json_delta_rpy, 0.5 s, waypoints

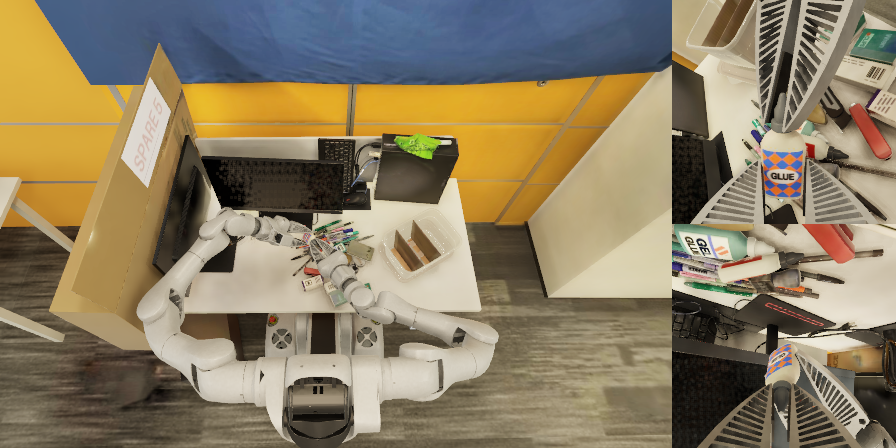R 522 21 177, 81 47 -35, -53 84 -9, 14. L 564 54 147, 21 -66 -73, -72 40 -57, 39. Camera -130 -25 1473, 49 -2 -87, -3 -100 1

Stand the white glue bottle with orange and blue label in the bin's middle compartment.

{"right": {"position": {"x": -0.1, "y": 0.1, "z": -0.1}, "rotation": {"roll": -0.1, "pitch": 0.0, "yaw": 0.1}, "grip": 0.08}, "left": {"position": {"x": 0.3, "y": 0.0, "z": 0.2}, "rotation": {"roll": -0.1, "pitch": 0.0, "yaw": 0.1}, "grip": 0.48}}
